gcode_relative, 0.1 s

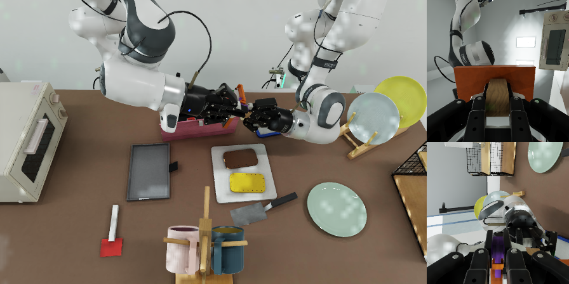R 543 69 326, -7 93 -37, 3 -37 -93, 14. L 479 75 261, 6 -92 38, 5 -38 -92, 25. Camera 1059 -28 894, -59 3 -81, 2 100 3

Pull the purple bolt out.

T1 G91 G1 X0.4 Y0.2 Z0.2 A0.0 B0.0 C0.0 S0.3
T2 G91 G1 X0.0 Y0.0 Z0.0 A0.0 B0.0 C0.0 S0.2
